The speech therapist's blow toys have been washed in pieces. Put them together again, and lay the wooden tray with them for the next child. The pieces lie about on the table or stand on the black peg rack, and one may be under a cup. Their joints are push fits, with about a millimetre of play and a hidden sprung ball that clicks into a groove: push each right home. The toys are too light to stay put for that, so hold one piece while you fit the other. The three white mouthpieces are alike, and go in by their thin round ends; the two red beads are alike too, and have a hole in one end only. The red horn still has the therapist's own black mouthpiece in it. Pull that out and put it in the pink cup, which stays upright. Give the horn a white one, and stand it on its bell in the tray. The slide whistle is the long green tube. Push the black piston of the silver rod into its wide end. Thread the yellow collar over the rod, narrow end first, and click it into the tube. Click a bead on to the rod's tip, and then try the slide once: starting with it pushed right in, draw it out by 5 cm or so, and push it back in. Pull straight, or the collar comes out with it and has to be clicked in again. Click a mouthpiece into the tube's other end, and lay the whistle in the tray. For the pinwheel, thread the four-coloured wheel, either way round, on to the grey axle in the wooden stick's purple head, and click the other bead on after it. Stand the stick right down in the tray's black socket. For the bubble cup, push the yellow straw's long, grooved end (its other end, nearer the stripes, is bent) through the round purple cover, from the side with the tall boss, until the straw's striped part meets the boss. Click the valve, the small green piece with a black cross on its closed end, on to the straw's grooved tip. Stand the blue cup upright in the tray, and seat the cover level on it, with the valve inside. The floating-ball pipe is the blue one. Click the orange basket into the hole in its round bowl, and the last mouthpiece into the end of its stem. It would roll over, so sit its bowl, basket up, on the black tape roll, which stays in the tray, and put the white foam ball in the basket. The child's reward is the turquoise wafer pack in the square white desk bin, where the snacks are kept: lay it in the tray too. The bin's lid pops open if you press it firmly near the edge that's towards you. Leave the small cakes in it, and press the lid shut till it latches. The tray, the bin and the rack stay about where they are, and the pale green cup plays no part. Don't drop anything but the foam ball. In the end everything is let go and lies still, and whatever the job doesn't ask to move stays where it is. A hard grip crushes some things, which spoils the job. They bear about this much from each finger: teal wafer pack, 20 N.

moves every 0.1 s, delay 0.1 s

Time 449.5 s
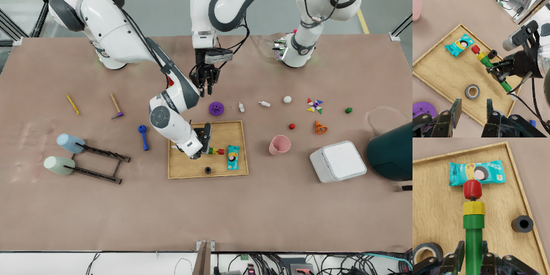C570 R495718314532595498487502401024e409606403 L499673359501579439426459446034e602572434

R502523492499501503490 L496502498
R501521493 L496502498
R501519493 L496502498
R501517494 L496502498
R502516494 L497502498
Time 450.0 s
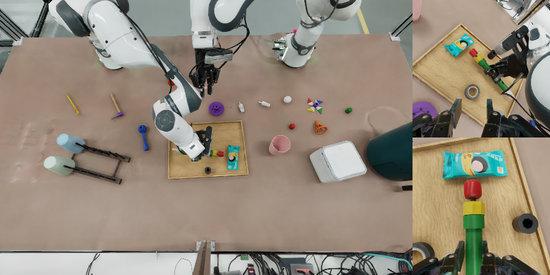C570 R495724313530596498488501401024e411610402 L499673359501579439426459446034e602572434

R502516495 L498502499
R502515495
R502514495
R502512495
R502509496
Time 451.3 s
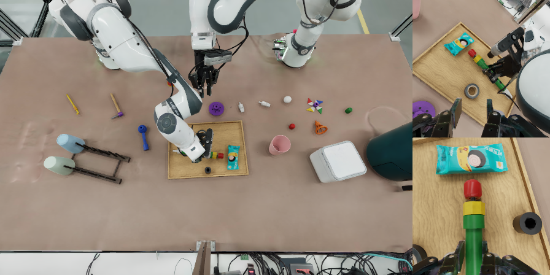C570 R495728312529596497488501401024e412613400 L498674359500580439427459446034e602573433

R501503498
R500502498
R500502498
R500502498
R500502498
R500502498
R500502499
R500502500
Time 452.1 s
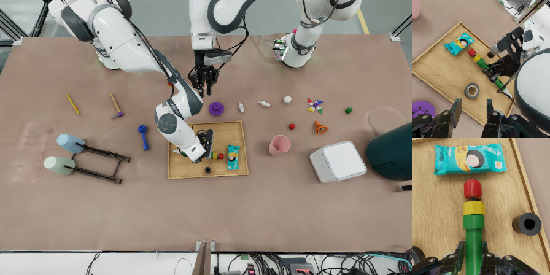C570 R495728312529596497487501401024e412614400 L498674359500580439427459446034e602573433

hold
hold
hold
hold
hold
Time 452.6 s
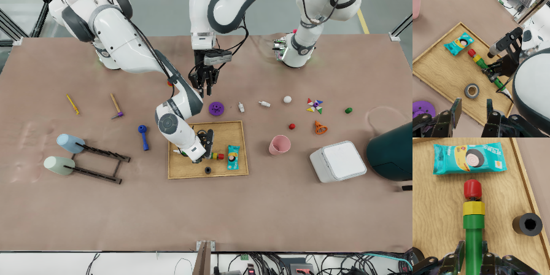C570 R495729312529596497487501401024e412614400 L498674359500580439427459446034e602573433

R499500500500500500527 L514503499502501499506
R500500500500500500527 L529507497505503498506
R500500500500500500527 L543510496507504497506
R500500500500500500519 L542509497506504498500
R498497501500500500508 L548508498506504499500
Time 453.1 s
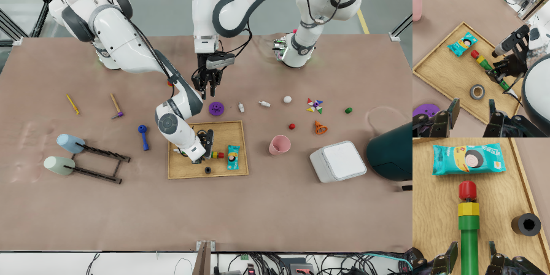C570 R496728312529596496487500401047e412614400 L503676358501582443424464446040e603572433

R497493501 L550507501507504499500
R496489502 L555508502508505498500
R496489502 L546505501505503499500
R494484504 L548505500505503499500
R492479505 L548507502505504500500
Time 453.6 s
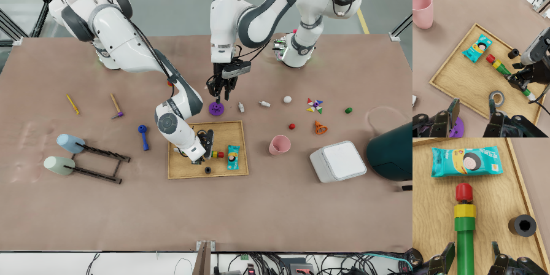C570 R496727311529596496487499401051e412613401 L517680356501587451420472448041e609569439

R490476507 L552509502507505499500
R490479509 L545506501505504500500
R487479511 L547506500505503500500
R485478513503499501500 L548506501505504500500
R484477514503499501500 L552508501506505500500
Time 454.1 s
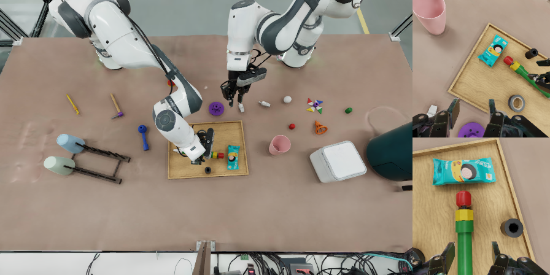C570 R496721309530595494486498401051e411611401 L531684355501591459416479450041e614567444

R484481514503499501500 L543505501504503500500
R476486517505504503500 L545505500504503501500
R467491519507508504500 L546505501505504501500
R459495520509512505500 L550507500506505501500
R464496520508509504500 L543505500504503501500
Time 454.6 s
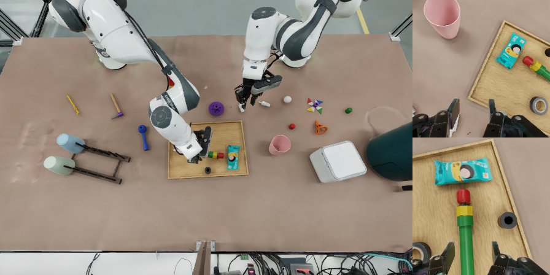C570 R492716309529596494481499402051e409606403 L546688354501595468412485454041e617566447

R463495521508510504500 L544505500504503501500
R463495522508511504500 L544505501505504501500
R460494523508513504500 L549507501506505500500
R466494522507510503500 L540504501504503501500
R465494523507511504500 L541505502504503501500
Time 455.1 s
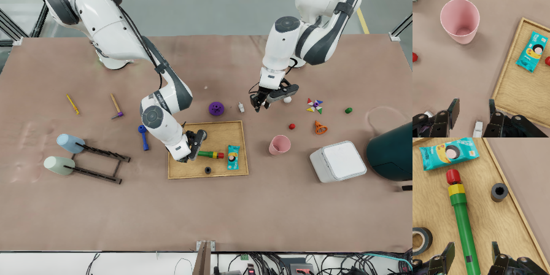C570 R482716311524597496466504406051e407602405 L561692352500597477409491459041e620565449

R464494524507512504500 L542506503505503501500
R461494525508513505500 L548507503506504500500
R467494524507510504500 L540505504504503500500
R466494524507510504500 L542505504505503500500
R465494524507512504500 L543506504506504501500
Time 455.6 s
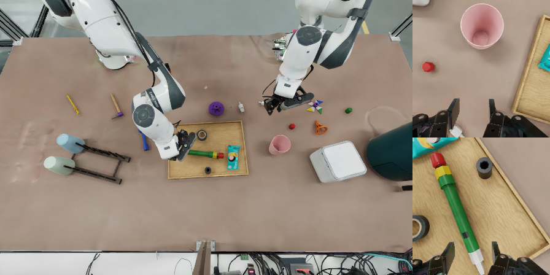C570 R472715313519598498452508413051e405597407 L575695351500599484407494464041e622565448

R461495525507514505500 L549507504507504501500
R468495524506510504500 L541505503505503501500
R467494524506510504500 L542506503505503501500
R466494525506511504500 L542508503506503501500
R462494526506514505500 L546510503507504501500
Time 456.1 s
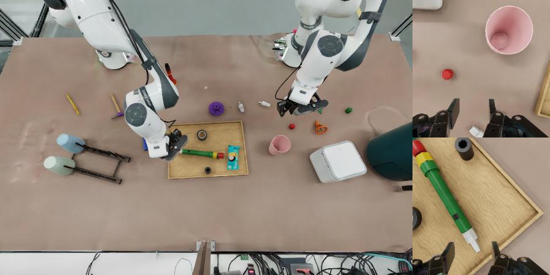C570 R462715315515599500439509421051e403594409 L589698350500600492405497470041e624565447

R468494524506511504500 L538509502506503501500
R467494525506511504500 L539511500506503501500
R466494526506511504500 L540513499507503501500
R462494526506513504500 L544515497508504501500
R468495525505510503500 L536514496507502501500
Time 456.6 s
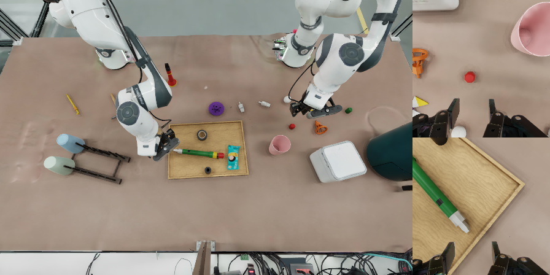C570 R452715316510599501426508433051e401591411 L604700351500600500403500477041e626565446

R468494526505511504500 L537515493507502502500
R467494527506512504500 L538515492508503502500
R464494527506514505500 L544517491509504502500
R470494526505510504500 L536514491507502501500
R469495526505511504500 L538515491507502502500
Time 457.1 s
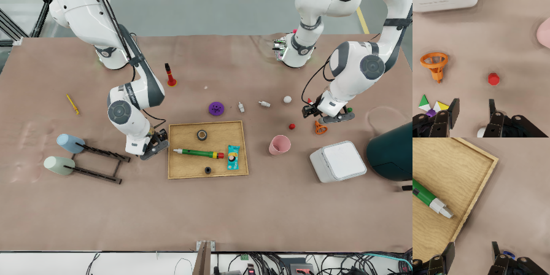C570 R442714318505600503416506446051e399588413 L619704351499600509401501483041e628566440

R468495527505512504500 L539516492508503502500
R465496527505513504500 L542517493508504502500
R470496526505510503500 L536515493507502502500
R471497526505510503500 L532516493506502502500
R473497526505510503500 L527516494506501501500
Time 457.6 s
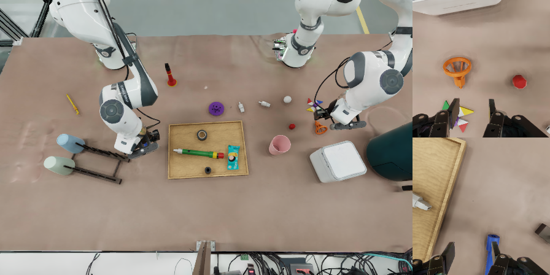C570 R432714320501600504409502460051e397586414 L632708349499598518401501489041e629568433

R474498526504510503500 L524515495505501501500
R476498526504509503500 L522514495505501501500
R480498525504507502500 L519512496504500501500
R486500524504504501500 L515513497
R490502523504502500500 L511513498
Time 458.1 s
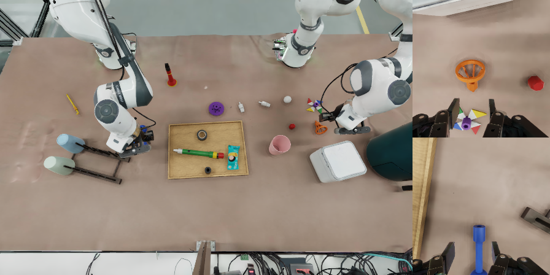C570 R425715322497600506404499471051e396584415 L639711349499597523400500493041e630570427

R492504522503501500500 L509514499
R492505521503501500500 L508515500
R492507520 L508515499
R493507518 L508514498
R494505516 L507512497
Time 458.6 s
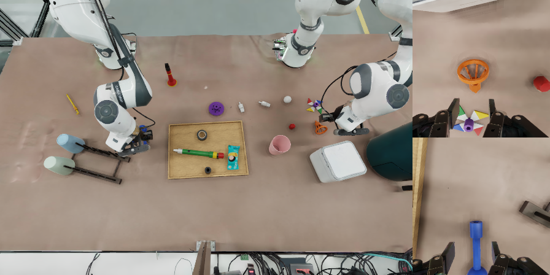C570 R423717324496600507404498473051e396584415 L640714350499597525400501493041e630572424

R496503515 L506510497
R496502514 L506508496
R497502513 L506507496
R497502514 L506507496
R497502514 L506507496
R497502514 L505507496
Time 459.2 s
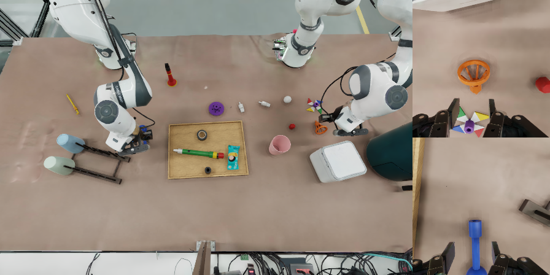C570 R423717325496600508404498473051e396584415 L640715350499597525400501493041e630572423

R497502514 L505506497
R497502514 L504505498
R497501512 L502503498
R499498510 L501502498
R500496507 L501501498
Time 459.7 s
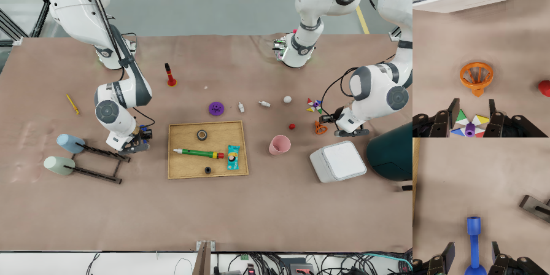C570 R422719327496600508404498473051e396584415 L642716349498597524400500492041e630572423

R501495504 L501501498
R501495503
R501496503
R501496503
R501496503
R501496503
R501496503
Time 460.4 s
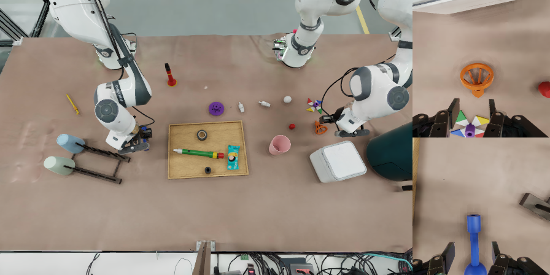C570 R422719327496600509404498473051e396584416 L642716349498597524400500492041e630573422

R501497503
R501498503
R501499502
hold
hold
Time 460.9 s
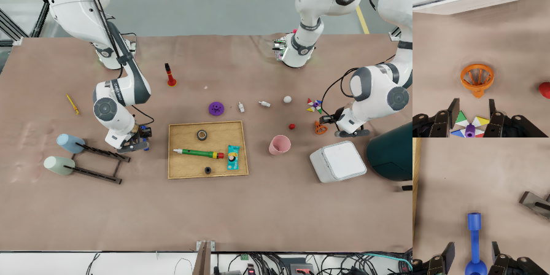C570 R422718328497600509404499473051e395583417 L642717349498597524400500491041e630573422

hold
R502510502499499503500 L499509503499500501500
R501519504497499507500 L498518505498500501500
R501518504497499507500 L498518506
R500523502497499509500 L498521510
R497524499497500509500 L497520510498500500500
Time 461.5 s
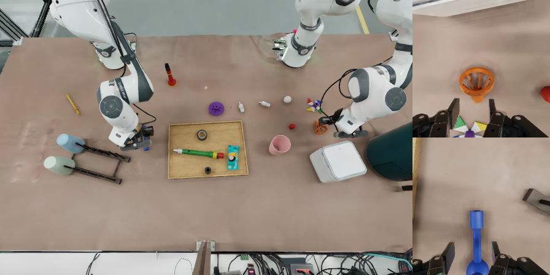C570 R423720330493600507404496472051e396583417 L642720348497597523400499491041e630574420

R494522495497500508500 L496517509
R493522493498501506500 L496515509
R493520492498501505500 L496512510
R493517492498501504500 L495510509
R493516492498501503500 L495510508
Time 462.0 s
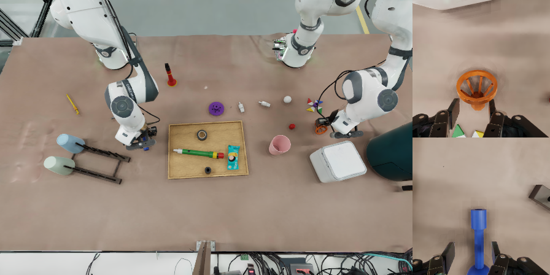C570 R423726332488599506405491471051e400585416 L642726350498598521400499491041e630575417

R494516492499501503500 L495510508
R495513493499501503500 L495508507
R495513493 L496507507
R496512493 L496506507
R496511493 L496504507
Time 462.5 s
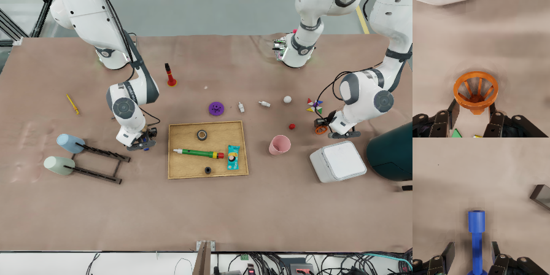C570 R422728332488599505405489471051e401587416 L642729350498598521400500491041e630576416

R497510493 L496503507
R497509493 L495502506
R497508493 L495501506
R497508493 L496501506
R497508493 L497500505
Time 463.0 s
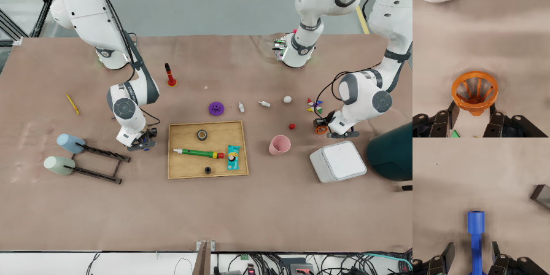C570 R422729332487599505405489471051e401587415 L642730351498598521400499491041e630576415

R497507493 L497499504
R498505493 L497499504
R499502493 L497499504
R501500495 L497499504
R501498497 L497499504
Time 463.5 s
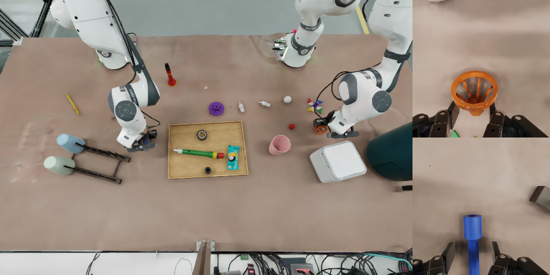C570 R421731330486599504405488473051e402589414 L642730351498598521400499491041e630576415

L498499504
R500498502 L498498503
R499498503 L499497502
R499498503 L499497501
R499498503 L499497501
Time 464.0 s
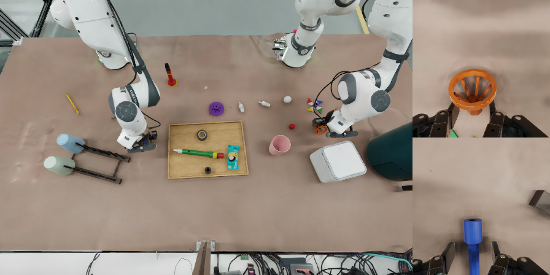C570 R421731329486599504405487472051e403589414 L641731352497598521400499492041e630576415

R499498503 L499497501
R499498503 L500497501
R499498503 L500497501
R500499503 L500497501
R500499503 L499497501
R500499503 L499497501
R500499503 L499497501
R500499503 L499497501
R500498503 L499497501
R500498502 L500497501
R500498502 L500497501
R500498501 L500497501
R500498501 L499495501
R501498501 L499494502
R501498501 L499494502
R501498501 L499495502
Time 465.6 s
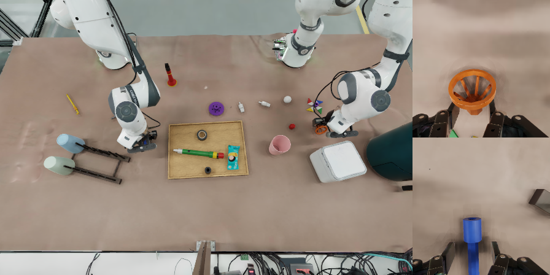C570 R421731330485599504405487472051e403589414 L641730352497598521400499492041e630576415

R500498501500500500460 L500496502500500501460
R500498501500500500460 L500497501500500501460
R501498501500500500460 L500497501501500500462
R501498501500500499465 L500498501501500500478
R501498501500500499479 L499498501501500500479
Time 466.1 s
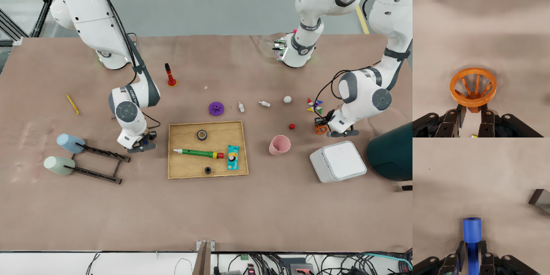C570 R421731330485599504405487472018e403589414 L641730352497598520400499491021e630576416

R501498501500500499486 L500498501501500500479
R501498501500500499486 L500498501
R501498501500500499486 L500498501
R501498501 L500498501
R501498501 L500498501
R501498501 L500498501
R501498501 L500498501
R501489501 L500488501
R500480502 L500479500
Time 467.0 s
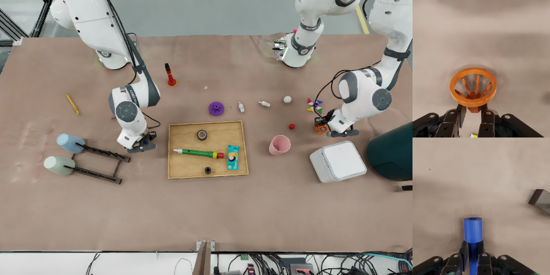C570 R421731329485599504405487472014e402589414 L641729352497598521400498491021e630575417

R510470506501504498490 L496466510499503502490
R519463510501509497490 L491457520498506503490
R527466513501513497490 L487458532497509505490
R533473514501515496490 L484463541496510506490
R535481514501516496490 L483468545496511507490
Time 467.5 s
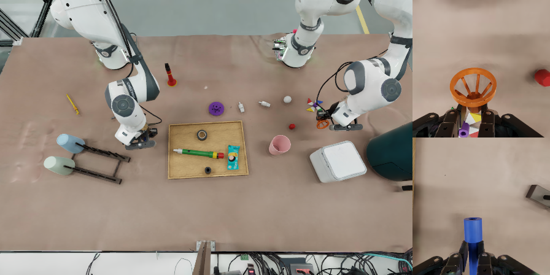C570 R426721331489599505402490481014e399584418 L638718356494598521400495496021e631570428

R536488514502516495490 L480473545496511507490
R537492513503517495490 L477475542496511507490
R538492512503517495490 L474476539495511507490
R540492511503517495490 L469475534495510507490
R541491511503517495490 L464474529494510507490
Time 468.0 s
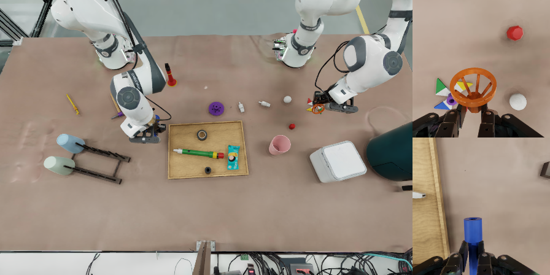C570 R438716336496600508400496500014e400582421 L631708372488598519401486510021e631565449

R541490512503517495490 L460474525494511507490
R540490512504518495490 L456474519494511507490
R540490512504518495490 L453475514494511507490
R540490512504518495490 L452476509494511507490
R540490512505517495490 L451478505494511507490
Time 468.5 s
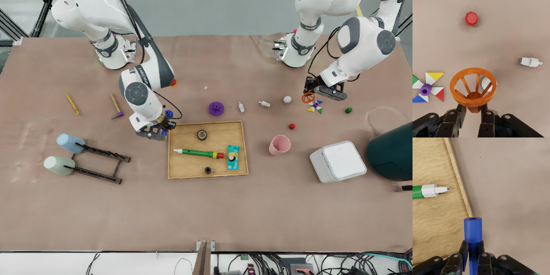C570 R452712341503599511402501521014e401582423 L617700380483597516405479523021e632565467

R541490512505517495490 L451478503494511508490
R541490512505517496490 L451479502494511508490
R541490511505517496490 L451479502494511507490
R541491512506517496490 L450478502494511507490
R541492511506517496490 L450478502494510507490
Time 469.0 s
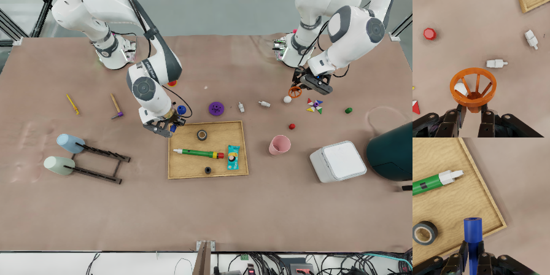C570 R467707346511598515410504543014e403582424 L598692382476596512412473539021e635567475

R541493510506517496490 L450477501493510507490e506503511
R541494510506517496490 L450477499493510507490e505503508
R542495509506517496490 L450476497493511507490
R542496509507517497490 L450475496492510507490
R543496509507517497490 L448475494492510507490
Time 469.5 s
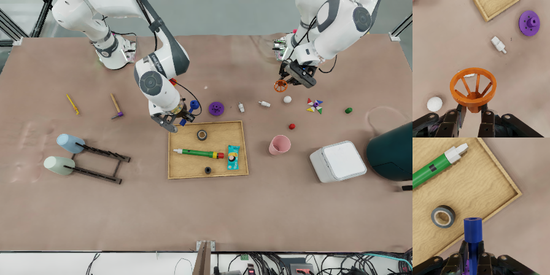C570 R478703350519597517420505559014e404583425 L583686385471595510419470550021e637568478

R543497508507517497490 L447475494492510507490
R543498507507516497490 L447475494492510507490
R542500506507516497490 L447476495492510507490
R542500506507515497490 L447476495492510507490
R538501504507514498490 L446476495492510507490
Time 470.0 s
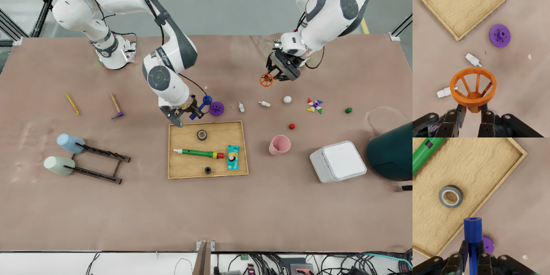C570 R491698355526594520433503574014e406583426 L566679386465594506428469563021e639568479

R534502503506512498490 L446477494492510507490
R531503502506511498490 L445478494493510506490
R527504501505509499490 L444479493493510506490
R525504501505508499490 L443480493493510506490
R523504500504507499490 L442482491493510506490
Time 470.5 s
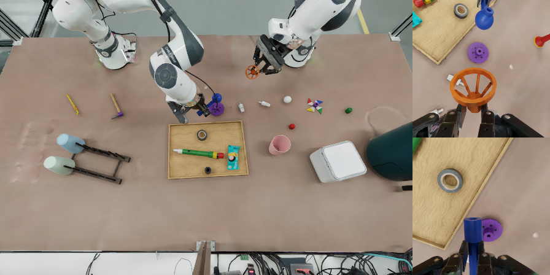C570 R500696358531593522444499583014e408585426 L549670387459591502439471574021e640568477

R519506499503505499490 L440485487494510506490
R515507498503503499490 L439488483494510505490
R512508497502502499490 L438490480494509505490
R511508496 L440494471494509505490
R510508496 L442498464493510505490
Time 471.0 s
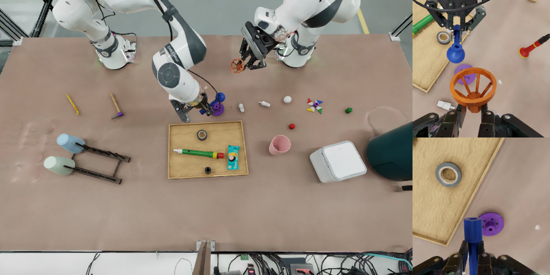C570 R502695359532592523447497585014e409585426 L533663386453588499451475583021e637566472

R510508496 L445502459493510505490
R510508496 L450507452493509505490
R510508496 L455512447493509505490
R510508496 L460514447494508504490
R509508496 L465518449494507504490
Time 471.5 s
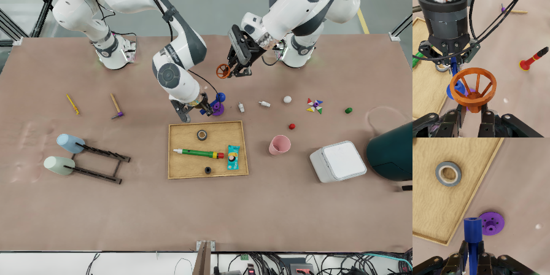C570 R503696359532592523447497585014e409586426 L520662375448585496463482591021e628565460

R506506497 L469519454495506504490
R503503498 L473519460495505503490
L479521470496504502490
R499497500 L484521477498502501490
R498496501 L487521483
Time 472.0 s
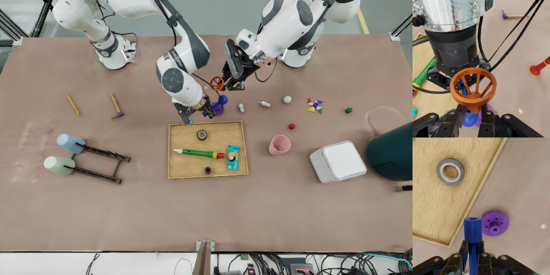C570 R505698358532592523448497585014e412588425 L514666364445583495470486594021e620565450

R498496501 L488517486
R497497501 L489515487
R497497501 L490515489
R497497501 L492516489
R497497501 L492515489
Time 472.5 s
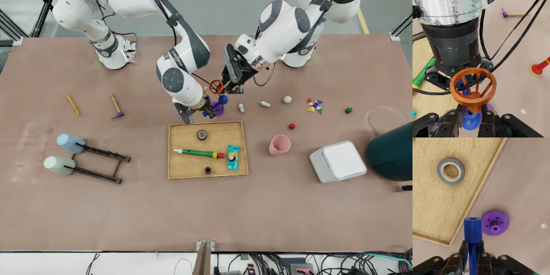C570 R506698358533592523448497585014e412588425 L514669364444583496471485595021e619566448

R497497501 L493517490
R497497501 L494518491
R497497501 L494517492
R497497501 L494515492
R498497501 L494513492
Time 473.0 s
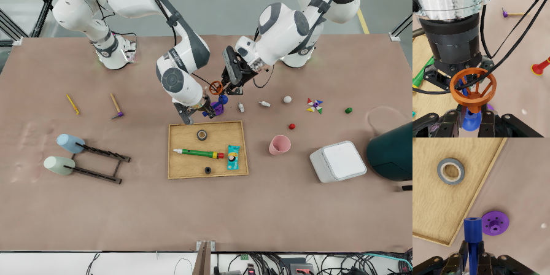C570 R505698358533592523448497585014e412588425 L514671363444583496471485595021e618566447

R498498501 L494512491
R498499502 L494512491
R498500502 L495512491
R498501502 L495512491
R498501502 L495512491
R498501502 L494512491
R498501502 L494512492
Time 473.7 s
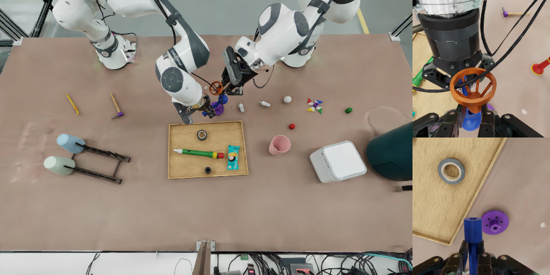C570 R505697357533592523448497585014e411588425 L514672363444583496471485595021e618566447

R498501502 L494511493
R498501502 L494509493
R498500501 L495507493
R499500501 L495506493
L495506493
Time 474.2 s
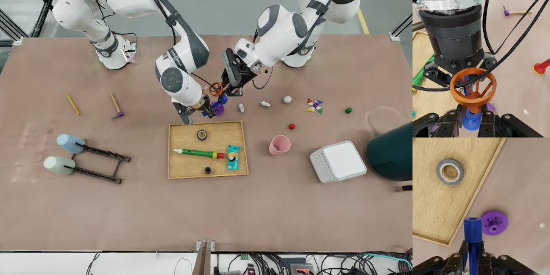C570 R505697358533592524448496585014e411588425 L514673363444583496471486595021e617566446

L495506493
L494506493
L494505494
L494504495
L495501495
